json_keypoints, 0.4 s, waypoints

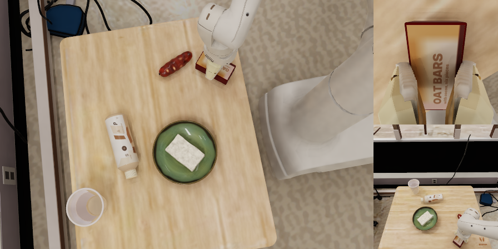R 335 -190 51, 0 0 -100, -64 -77 0, 67. Camera 503 197 1048, -4 -21 -98, -98 18 0
{"arm": {"points": [334.4, -189.9, 171.4, 362.5, -156.5, 51.5, 307.1, -223.0, 51.2]}}

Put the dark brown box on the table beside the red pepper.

{"arm": {"points": [332.2, -191.3, 156.9, 352.8, -166.1, 36.9, 311.2, -216.1, 36.9]}}
